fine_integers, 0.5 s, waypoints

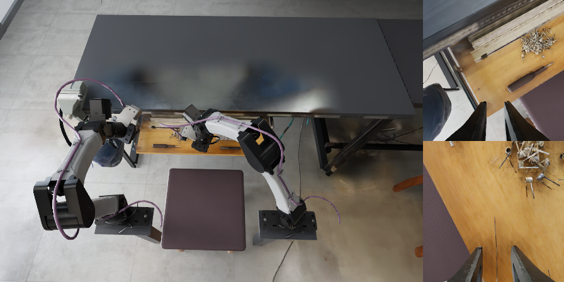R 302 31 17, 4 15 -99, 95 -31 -1, 25. L 305 281 151, 49 -30 -82, -51 -86 1, 16. Camera -160 -33 977, 46 2 -89, 3 -100 -1
30217,3144,1714,-24605,-17769,-1890,2501,30497,28097,15075,27465,-7428,8669,1596

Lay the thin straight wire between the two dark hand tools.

29277,1542,8116,-24619,-17775,-1798,2602,30489,28075,15075,27452,-7429,8670,1611
